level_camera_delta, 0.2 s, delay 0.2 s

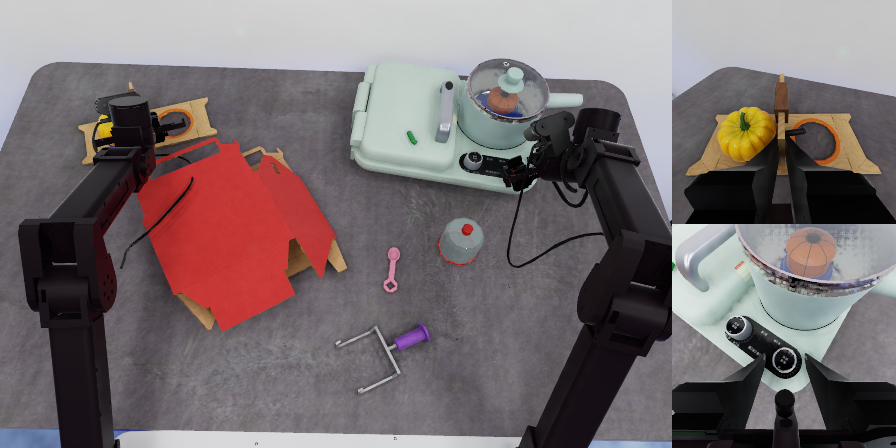R 380 775 556, -24 79 57, 91 -1 41, 54. L -370 793 659, -27 52 81, 95 0 32, 5. Camera 850, 3 88 48, 100 -3 0

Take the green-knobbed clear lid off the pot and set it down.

R500422507511512503501 L501462495499501500495
